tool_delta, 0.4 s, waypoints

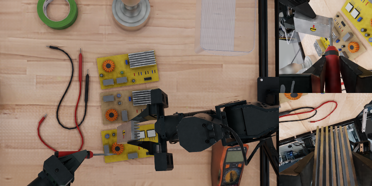R 1 536 -80, -88 44 -16, 2 -31 -95, 44. L -113 510 -129, 63 59 51, -36 80 -48, 17. Camera 704, 4 100 3, 100 -4 0

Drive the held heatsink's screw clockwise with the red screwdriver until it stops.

R500500500499499500456 L539545485492504475483
